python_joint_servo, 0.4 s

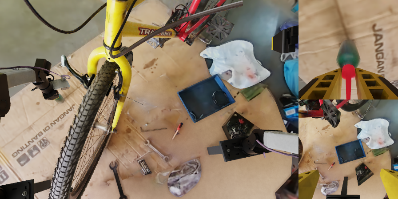R joints -13 77 99 -84 -6 -12, 275 -503 657, 48 0 -88, 1 -100 0, 94. L joints -12 170 114 -35 -1 58, 454 368 101, -1 3 -100, -94 -33 0, 19. Camera 38 1 1061, 30 -14 -94, -19 -98 9
right.servo_j([-0.221, 1.343, 1.721, -1.460, -0.113, -0.204])
right.gripper.move(0.094)
left.servo_j([-0.207, 2.969, 1.989, -0.606, -0.024, 1.021])
left.gripper.move(0.019)

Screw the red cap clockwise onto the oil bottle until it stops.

left.servo_j([-0.205, 2.976, 1.997, -0.616, 0.001, 1.026])
left.gripper.move(0.062)
